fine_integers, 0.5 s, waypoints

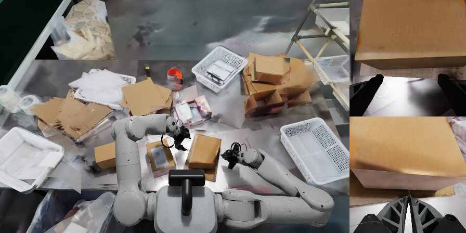R 366 -240 101, 40 48 -78, 91 -34 25, 4. L 436 -32 115, -2 -51 -86, -96 25 -13, 82. Camera -149 24 1281, 56 2 -83, 2 -100 -1
36593,-23988,10080,-22593,-17087,-9645,401,43645,-3178,11523,16429,-22047,5862,8220

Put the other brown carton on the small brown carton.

36165,-25545,24573,-22593,-17163,-9657,404,41438,12335,24664,16518,-22104,5877,8220
